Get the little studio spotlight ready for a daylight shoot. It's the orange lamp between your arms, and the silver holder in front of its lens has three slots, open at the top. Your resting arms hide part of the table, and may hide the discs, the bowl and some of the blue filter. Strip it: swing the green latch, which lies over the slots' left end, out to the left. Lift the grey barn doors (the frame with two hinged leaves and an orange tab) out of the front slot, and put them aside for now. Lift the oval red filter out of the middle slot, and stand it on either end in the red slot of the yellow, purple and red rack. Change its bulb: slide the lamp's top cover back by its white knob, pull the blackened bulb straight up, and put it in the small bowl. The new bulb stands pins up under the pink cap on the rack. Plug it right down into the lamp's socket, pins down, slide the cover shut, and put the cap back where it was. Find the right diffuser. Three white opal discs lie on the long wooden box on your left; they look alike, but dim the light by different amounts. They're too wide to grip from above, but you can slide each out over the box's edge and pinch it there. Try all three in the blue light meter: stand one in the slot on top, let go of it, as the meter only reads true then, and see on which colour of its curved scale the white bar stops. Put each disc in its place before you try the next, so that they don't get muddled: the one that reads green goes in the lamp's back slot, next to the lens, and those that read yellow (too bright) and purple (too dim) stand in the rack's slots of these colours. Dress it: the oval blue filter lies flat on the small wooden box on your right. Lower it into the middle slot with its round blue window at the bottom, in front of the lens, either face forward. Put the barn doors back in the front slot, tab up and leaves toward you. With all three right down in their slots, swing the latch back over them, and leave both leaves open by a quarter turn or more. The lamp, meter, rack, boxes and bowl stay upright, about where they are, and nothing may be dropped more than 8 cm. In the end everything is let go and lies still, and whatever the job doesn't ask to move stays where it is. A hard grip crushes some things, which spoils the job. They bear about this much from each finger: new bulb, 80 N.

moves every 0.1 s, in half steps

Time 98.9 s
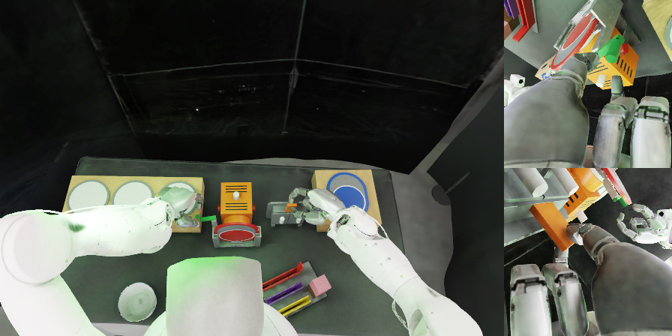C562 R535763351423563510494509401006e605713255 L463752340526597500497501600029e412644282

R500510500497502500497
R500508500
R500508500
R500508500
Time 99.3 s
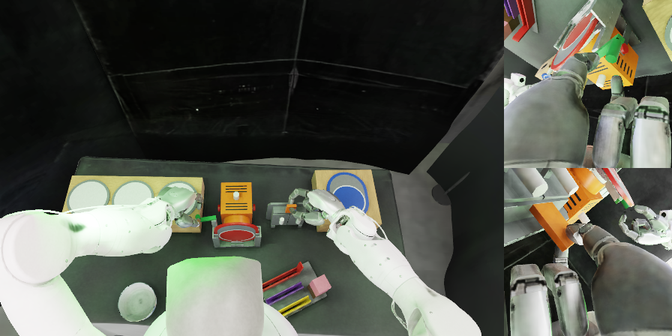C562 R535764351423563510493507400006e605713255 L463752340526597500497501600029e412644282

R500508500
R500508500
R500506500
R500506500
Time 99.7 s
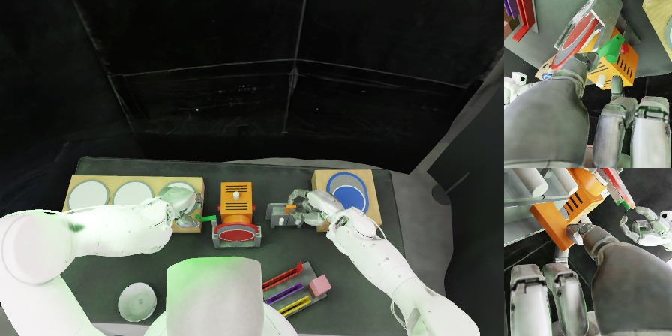C562 R535766351423563510493507400006e605714255 L463752340526597500497501600029e412644282

R500508500
R500508500
R500506500
hold
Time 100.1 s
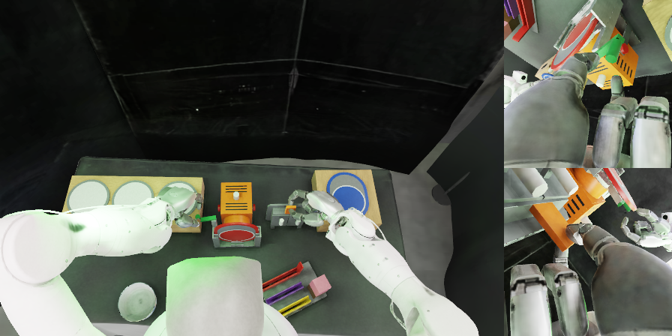C562 R535767351423563510493507400006e605714255 L463752340526597500497501600029e412644282

hold
hold
hold
R500500500500502500521
R500500500500502500521
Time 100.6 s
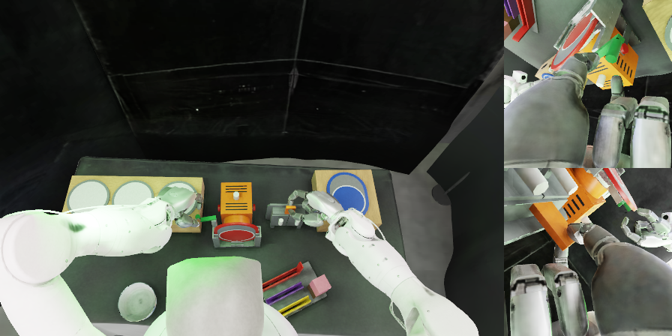C562 R535767351423563510493508401014e605714255 L463752340526597500497501600029e412644282

R502500499500500500513
hold
hold
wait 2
R500488500
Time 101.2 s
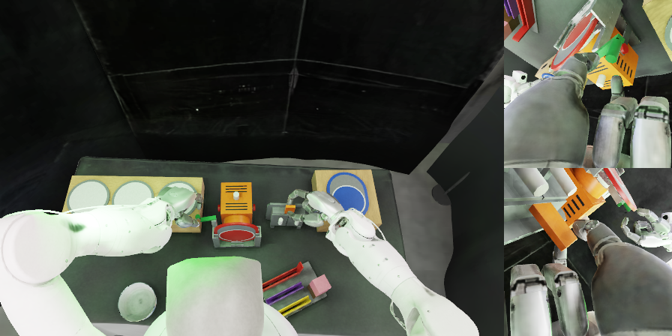C562 R535767350423563510493507401021e605714255 L463752340526597500497501600029e412644282

R500476500
R501470502
R501470502
R501474502
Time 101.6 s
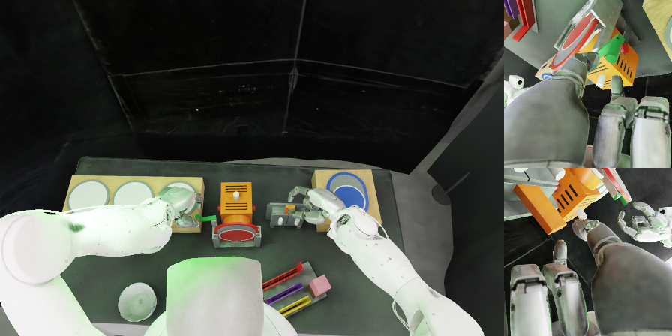C562 R536761350423563510493507401021e606712254 L463752340526597500497501600029e412644282

R500488500
hold
hold
hold
L480492519504492502500e499496496
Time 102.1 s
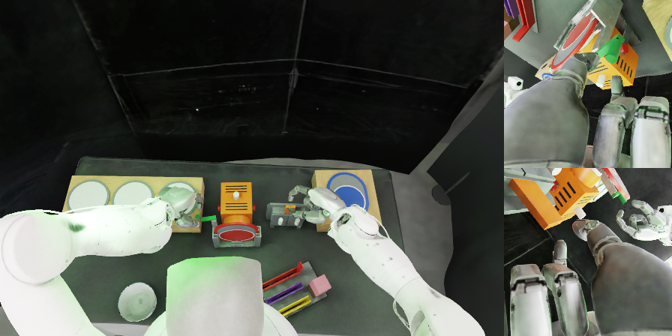C562 R536760350423563510493507401021e606711254 L463752340525597501496500600029e412644282

L441474558513478507500e498490488
L435468566516476507500e500488487
L467484532508488504500e501494494
L492498506
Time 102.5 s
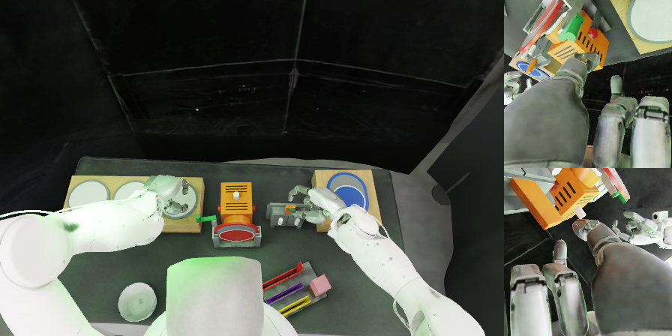C562 R536760350423563510493508401021e606711254 L454747349521597511485492598029e412642280

hold
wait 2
R472492497502498499500e498498507
R411472482506496498500e494492521
R370456467510492497500e491486530
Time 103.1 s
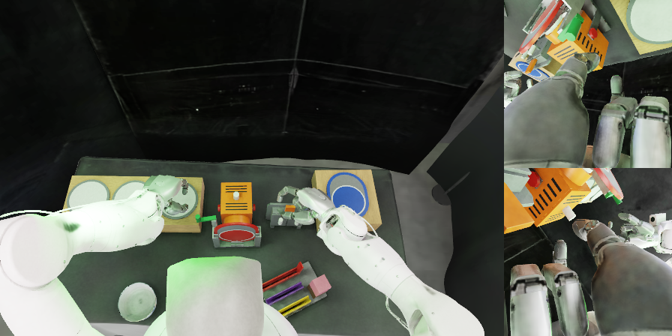C562 R523756348424564510495510401021e605711256 L454747349521597511484492598029e412642280

R397462468509494498500e490488526
R457482486e496496511
R493498498
hold
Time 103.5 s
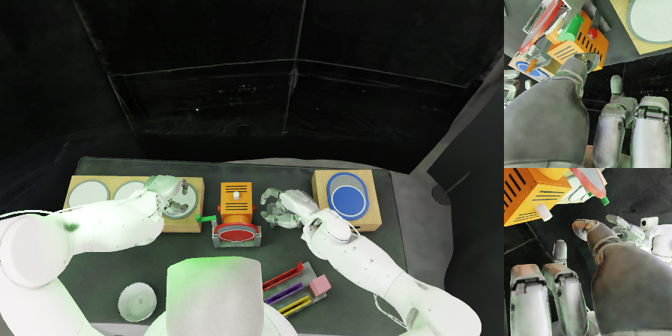C562 R514753345424564511497513401021e604709259 L454747349521597511484492598029e412642280

hold
hold
R467500491494498499500e491496518
R405504469483494495500e474486554
R371512445477492488500e461470578
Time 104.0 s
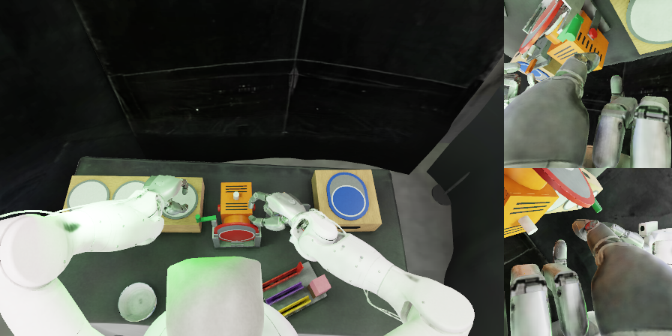C562 R505754342425565506498507400021e602708264 L454747349521597511484492598029e412642280

R403514447480494485500e465468565
R461506475492498493500e484484528
R493502495
hold
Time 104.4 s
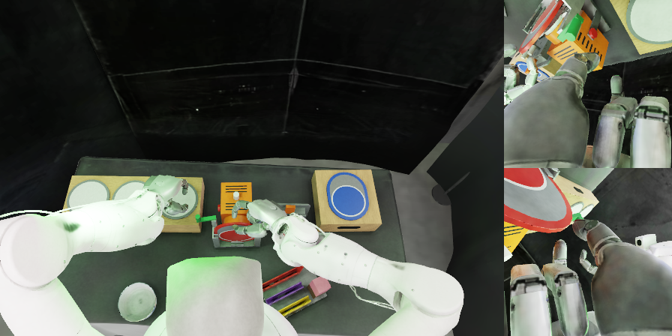C562 R493756335428570499501499400021e598704272 L454747349521597511484492598029e412642280

hold
hold
R500512500
R500524500
R499518498
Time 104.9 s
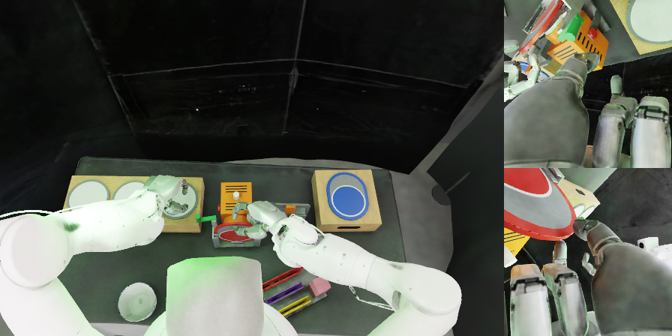C562 R493759335428570499501499400021e597705272 L454747349521597511484492598029e412642280

R500518500
R498524501
R499520498
R499506498500500500478
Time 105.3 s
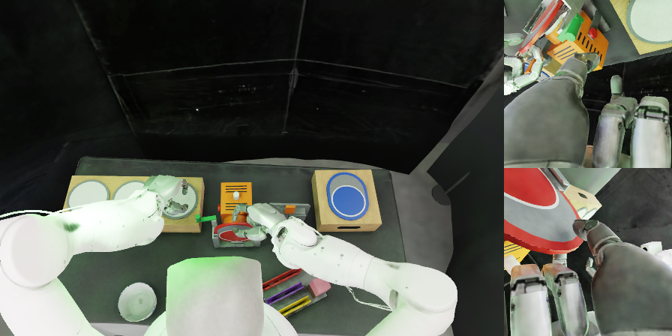C562 R493762335428570499501499400013e597707273 L454747349521597511484492598029e412642280

R500500500500500500478
hold
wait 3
R500488500
R500476500
